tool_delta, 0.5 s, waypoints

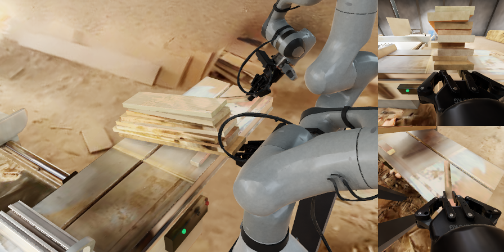R 263 816 1330, -63 77 -9, -16 -1 99, 22. L 147 773 919, -81 24 53, 55 0 84, 39. Camera 866, 0 59 81, 100 0 0

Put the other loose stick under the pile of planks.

R601490581535499460478 L500500500500500500499
